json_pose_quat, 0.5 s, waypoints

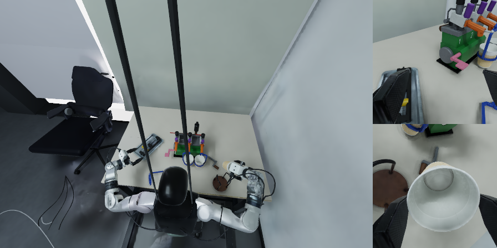R 231 -313 216, 55 37 -75, 83 -31 46, 69. L 272 280 200, 70 -70 -14, -71 -71 2, 81. Camera -124 -46 1026, 63 4 -77, 9 -100 2
{"right": {"position": [0.231, -0.313, 0.216], "rotation": [0.032, 0.726, 0.588, 0.355], "gripper": 0.069}, "left": {"position": [0.272, 0.280, 0.200], "rotation": [0.256, 0.700, -0.285, 0.602], "gripper": 0.081}}

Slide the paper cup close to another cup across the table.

{"right": {"position": [0.238, -0.407, 0.138], "rotation": [0.038, 0.811, 0.468, 0.348], "gripper": 0.067}, "left": {"gripper": 0.082}}
